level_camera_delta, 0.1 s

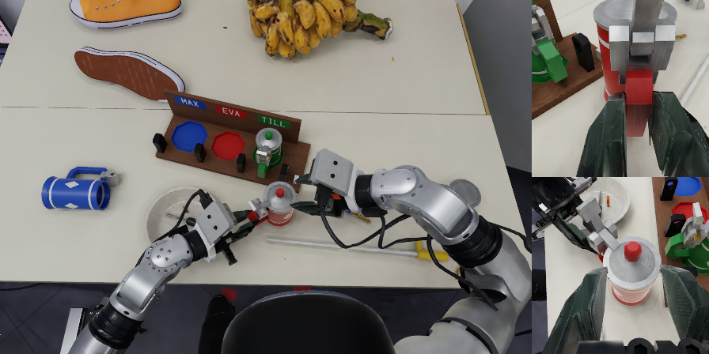R 55 530 198, -79 59 19, 25 3 97, 40. L -23 601 176, 80 33 50, 53 0 -85, 14. Camera 678, 0 92 39, 100 0 0

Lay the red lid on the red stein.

R499496500500500501501 L500500500500500500486
